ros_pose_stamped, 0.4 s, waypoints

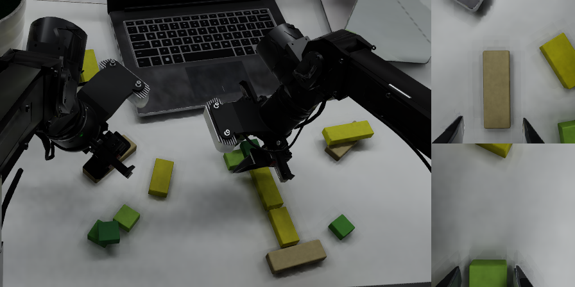R 422 8 17, -11 40 -91, 97 25 0, 41. L 399 214 64, 29 -30 -91, -70 -71 1, 46. Camera -8 200 708, 54 -19 -82, -7 -98 19
right_pose: {position: {x: 0.4217, y: 0.0079, z: 0.0170}, orientation: {x: -0.599, y: -0.772, z: -0.130, w: 0.171}}
right_gripper: {position: 0.0414}
left_pose: {position: {x: 0.3992, y: 0.2143, z: 0.0640}, orientation: {x: 0.905, y: -0.368, z: 0.197, w: 0.085}}
left_gripper: {position: 0.0459}

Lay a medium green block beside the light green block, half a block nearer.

right_pose: {position: {x: 0.4015, y: -0.0173, z: 0.0565}, orientation: {x: -0.664, y: -0.715, z: -0.146, w: 0.162}}
right_gripper: {position: 0.0411}
left_pose: {position: {x: 0.3992, y: 0.2144, z: 0.0640}, orientation: {x: 0.904, y: -0.368, z: 0.198, w: 0.085}}
left_gripper: {position: 0.0455}
